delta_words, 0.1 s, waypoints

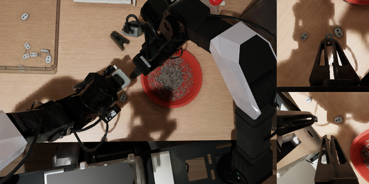R 50 746 127, -52 73 -44, 55 68 48, 3. L -7 767 85, 40 85 36, 67 0 -74, 8. Camera 850, 8 99 11, 100 -8 0

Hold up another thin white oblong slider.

R left 13 down 7 near 7 tipnear 2 ccw 1 tipleft 2 close 3 L right 0 tipaway 0 close 5
